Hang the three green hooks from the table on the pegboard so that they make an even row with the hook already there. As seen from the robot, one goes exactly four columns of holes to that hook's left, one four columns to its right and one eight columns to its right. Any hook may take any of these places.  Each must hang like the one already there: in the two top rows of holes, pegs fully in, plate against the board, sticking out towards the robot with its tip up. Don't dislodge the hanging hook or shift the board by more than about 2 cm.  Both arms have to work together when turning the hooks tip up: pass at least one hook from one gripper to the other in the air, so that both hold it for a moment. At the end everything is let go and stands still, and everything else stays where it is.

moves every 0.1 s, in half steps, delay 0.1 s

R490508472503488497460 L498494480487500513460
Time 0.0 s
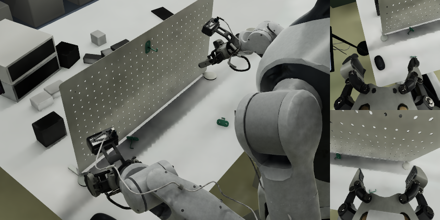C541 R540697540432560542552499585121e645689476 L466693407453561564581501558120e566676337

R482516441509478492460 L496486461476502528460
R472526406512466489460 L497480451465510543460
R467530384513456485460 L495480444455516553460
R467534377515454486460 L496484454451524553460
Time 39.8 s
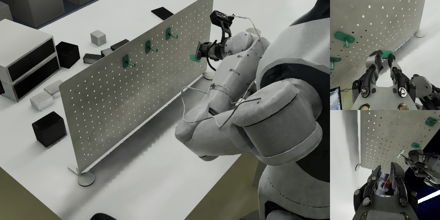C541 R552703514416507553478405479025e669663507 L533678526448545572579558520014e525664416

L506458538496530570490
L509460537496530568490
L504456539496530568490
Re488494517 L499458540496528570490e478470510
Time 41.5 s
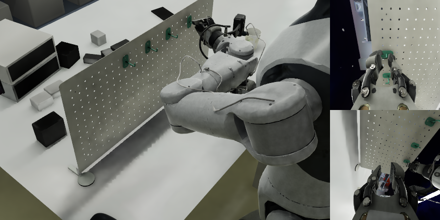C541 R552703514416507553479405479025e667662510 L531661544458501591502600500014e515649422

L492502506
L492500506
L494500506
L494500504
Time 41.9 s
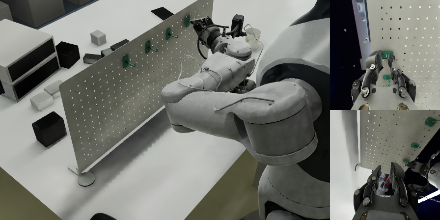C541 R552703514416507553479405479025e667662510 L530662546458499591501600501014e516649423

L494500504
L494500504
L494500504
L497500503
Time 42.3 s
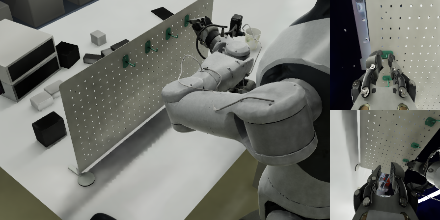C541 R552703514416507553479405479025e667662510 L529662546458499591501600501014e516649423

L496500501
L496500501
L496500501
L496500501
L496500501
L496500501
L496500499
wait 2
L496502499
L494504498
L494508498
L496512499
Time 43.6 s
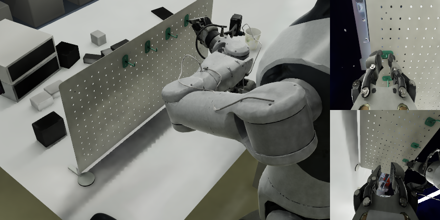C541 R552703514416507553479405479025e667662510 L529662547458499591501600501014e516649423

L498512499
L501510498
L503506499
L503504499
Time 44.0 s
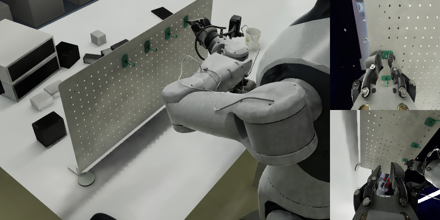C541 R552703514416507553479405479025e667662510 L528663547458499591501600502014e516649423

L503504499
L503504499
L503504499
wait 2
L500502500500498500519
L500502500500498500519
L500502500500500500515
L506498500
L504498501
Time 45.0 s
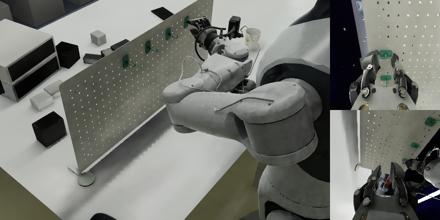C541 R552703514416507553479405479025e667662510 L528664546457499590501600501031e516650423

L504498501
hold
L514498484
L523498468
L541502446
L550502430
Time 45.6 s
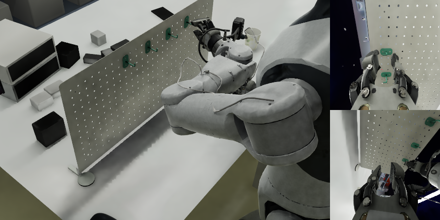C541 R552703514416507553479405479025e667662510 L531663542457499590501600502031e515651421

L544502443
L530502461e499526477
L513500481e503522484
L503504492
